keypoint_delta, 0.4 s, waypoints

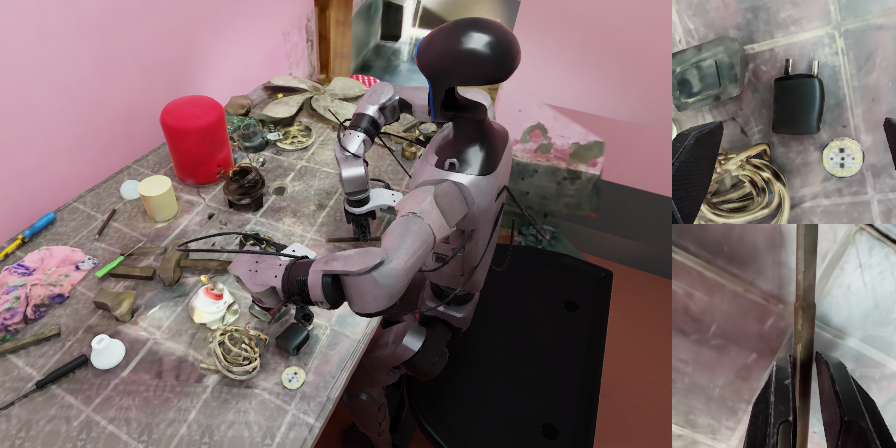R 63 714 705, 17 99 3, 6 2 -100, 11. L -81 666 477, 21 94 27, 79 0 -61, 81. Camera 769, 0 69 72, 100 0 0

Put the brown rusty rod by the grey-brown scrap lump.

R498456568508501468491500492 L500500500503500497496500502
